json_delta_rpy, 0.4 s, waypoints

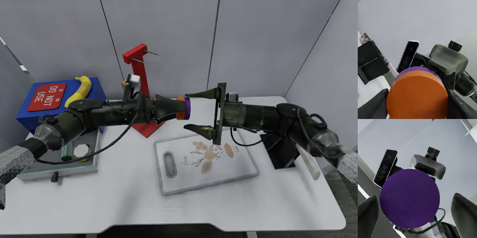R 302 -27 341, 19 98 -8, -61 5 -79, 70. L 309 -3 343, 17 -98 -11, -47 -18 87, 56. Camera -11 -10 699, 63 2 -78, 1 -100 -2

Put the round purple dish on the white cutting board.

{"right": {"position": {"x": 7.4, "y": 11.3, "z": 2.5}, "rotation": {"roll": -0.4, "pitch": -0.9, "yaw": -1.0}}, "left": {"rotation": {"roll": 0.0, "pitch": -0.1, "yaw": 0.0}, "grip": 0.15}}
